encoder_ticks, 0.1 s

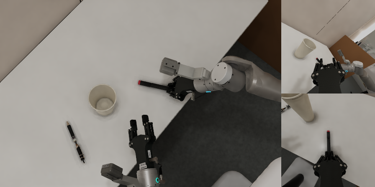R joints 17 39 -28 -108 42 61 -2, 448 -160 16, 49 31 -82, 54 -84 0, 15. L joints 11 12 21 -111 -54 11 -10, 421 10 151, 80 -60 -1, -38 -52 76, 45. Camera 225 207 1379, 20 -20 -96, -71 -71 0
2241,2492,1735,816,2520,2741,2028,15,2179,2186,2285,780,1432,2178,1939,45

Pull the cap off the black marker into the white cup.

2222,2527,1749,784,2525,2698,2059,0,2179,2186,2285,780,1432,2178,1939,44
